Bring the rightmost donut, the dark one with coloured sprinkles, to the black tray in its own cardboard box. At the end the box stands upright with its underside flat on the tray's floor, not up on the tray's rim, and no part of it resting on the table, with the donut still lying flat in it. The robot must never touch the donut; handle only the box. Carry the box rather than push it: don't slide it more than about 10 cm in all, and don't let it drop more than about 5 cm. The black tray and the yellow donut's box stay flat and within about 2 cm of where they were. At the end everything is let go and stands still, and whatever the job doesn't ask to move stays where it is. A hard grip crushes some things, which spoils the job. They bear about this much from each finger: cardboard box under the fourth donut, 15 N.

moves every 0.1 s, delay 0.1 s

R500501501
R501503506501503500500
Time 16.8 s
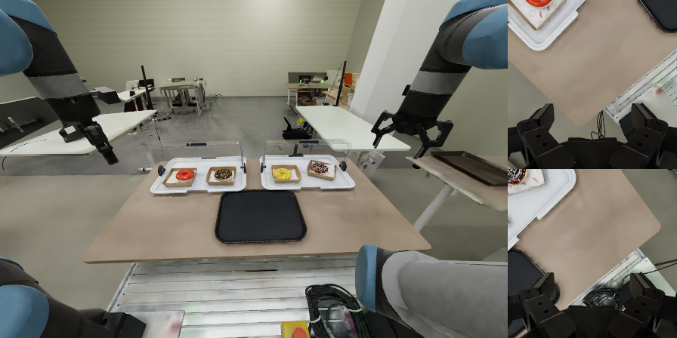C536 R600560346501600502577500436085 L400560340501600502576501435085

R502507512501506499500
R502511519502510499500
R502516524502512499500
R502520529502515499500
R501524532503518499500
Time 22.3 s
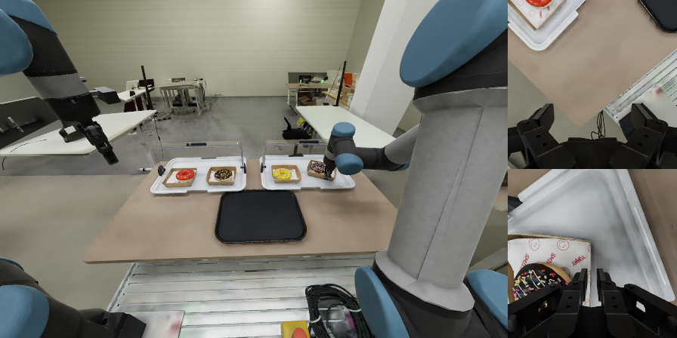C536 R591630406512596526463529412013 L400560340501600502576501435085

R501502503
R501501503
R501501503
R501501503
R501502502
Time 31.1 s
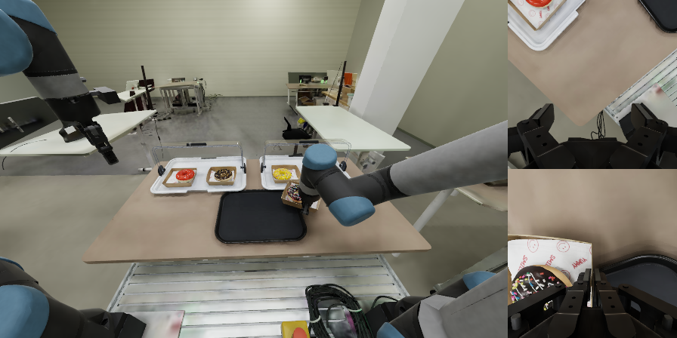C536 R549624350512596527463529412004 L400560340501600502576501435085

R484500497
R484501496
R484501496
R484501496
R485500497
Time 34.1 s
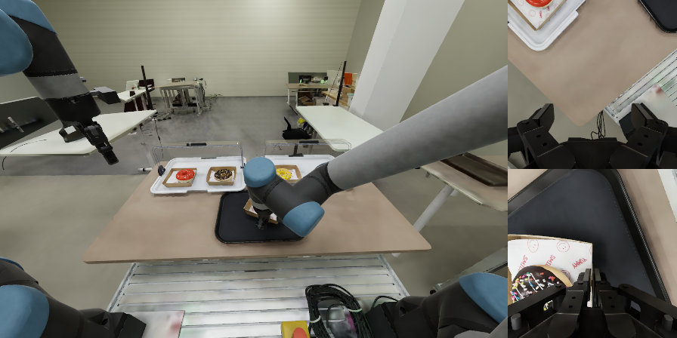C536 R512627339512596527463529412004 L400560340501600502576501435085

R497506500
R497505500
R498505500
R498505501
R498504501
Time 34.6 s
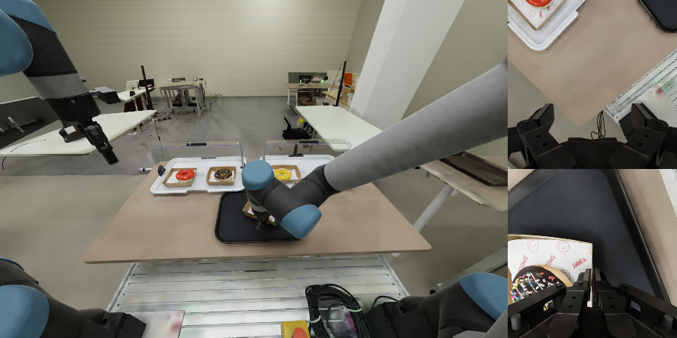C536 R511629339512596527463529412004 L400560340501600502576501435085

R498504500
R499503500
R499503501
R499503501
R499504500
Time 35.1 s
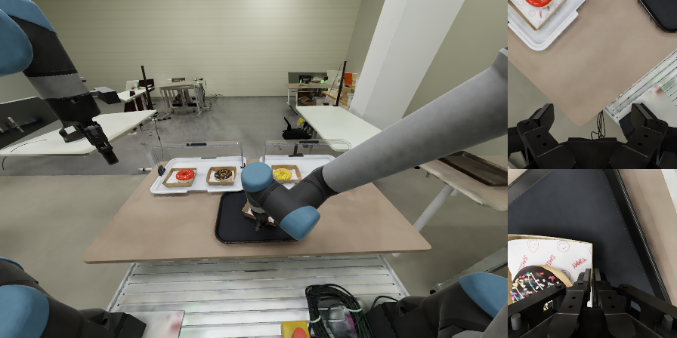C536 R510630339512596527463529412004 L400560340501600502576501435085

R499504500
R500503500
R500504500
R500504500
R500504501
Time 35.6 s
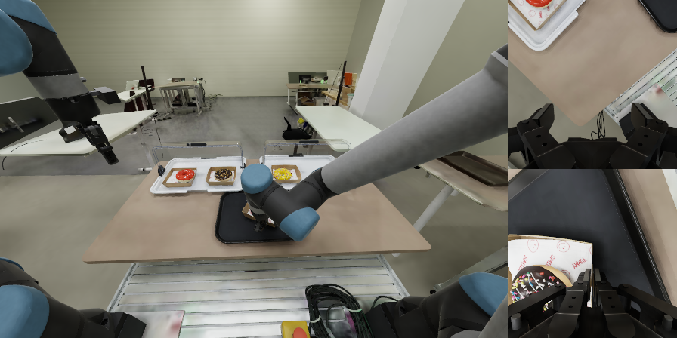C536 R510631339512596527463529412004 L400560340501600502576501435085

R500504500
R500504500
R500503500
R500502500
hold
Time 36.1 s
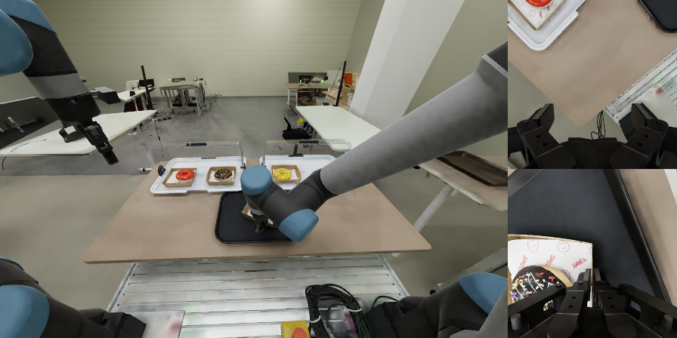C536 R510632339512596527463529412004 L400560340501600502576501435085

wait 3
R501501500500500500514
R501501500500500500508
R500501500500500500507
hold
hold
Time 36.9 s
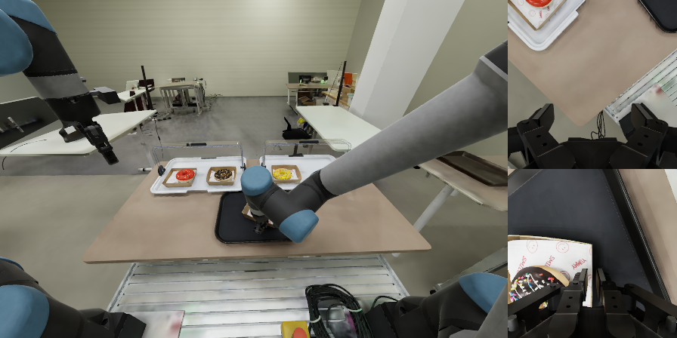C536 R510633339512596527463529412012 L400560340501600502576501435085

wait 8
R500494499
R499488497
R497475493
R495466491
R494453488
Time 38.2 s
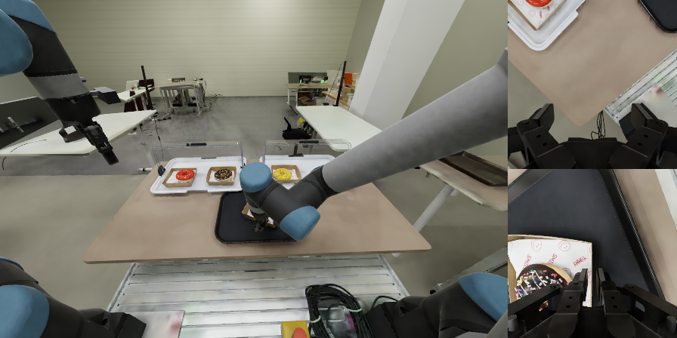C536 R510627338512596527463529412012 L400560340501600502576501435085

R493447486
R495463490
R497483495
hold
hold
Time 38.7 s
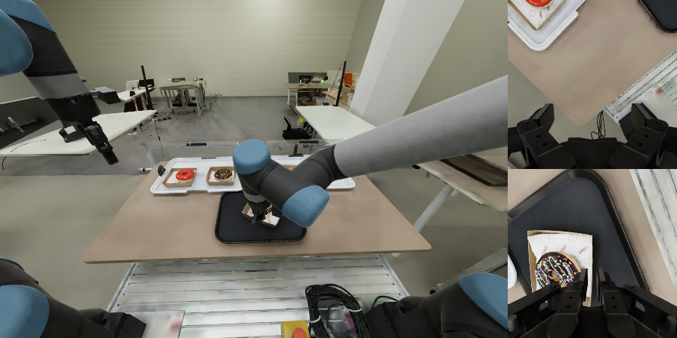C536 R508613334512596527463529412012 L400560340501600502576501435085

hold
hold
hold
hold
hold
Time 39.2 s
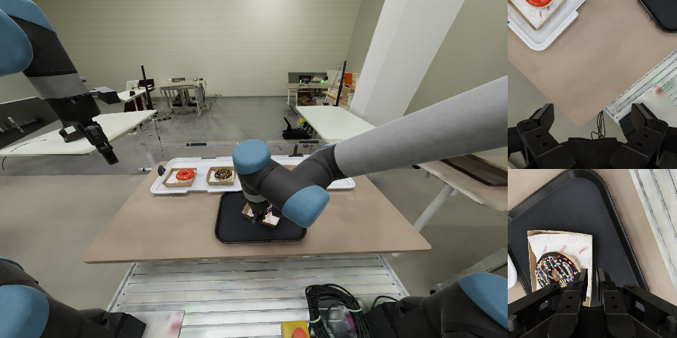C536 R508612333512596527463529412012 L400560340501600502576501435085

hold
hold
hold
hold
hold
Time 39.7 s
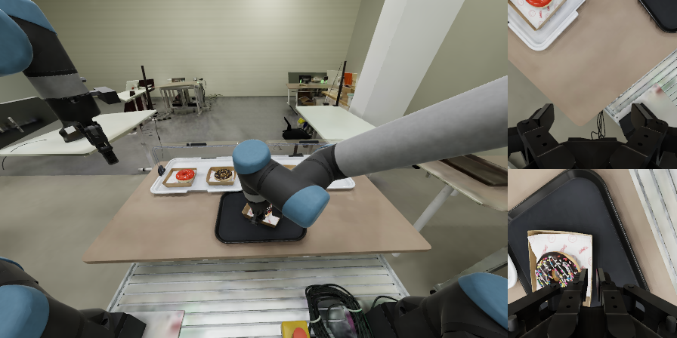C536 R508612333512596527463529412012 L400560340501600502576501435085

done
